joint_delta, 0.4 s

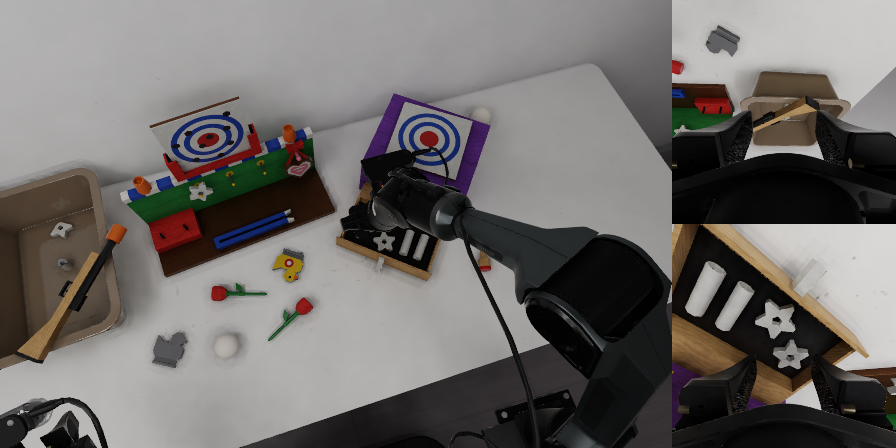R joints 21 115 -72 -11 37 30, 405 -169 50, 27 -1 -96, 2 100 -1, 54. L joints 13 41 -30 -3 46 2, 199 331 209, 61 12 -79, -17 99 2, 55. Camera 130 -7 767, 37 -11 -92, -30 -96 0

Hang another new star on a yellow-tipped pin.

R510534489479479560501 L500500500500500500501
